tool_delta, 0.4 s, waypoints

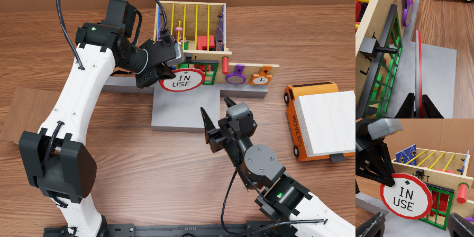R 85 643 252, -41 11 91, 91 0 41, 59. L -21 680 356, 69 72 6, 13 -4 -99, 4. Camera 893, 0 94 33, 100 0 0

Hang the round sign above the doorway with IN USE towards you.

R500500500500500500501 L513495501498503503496
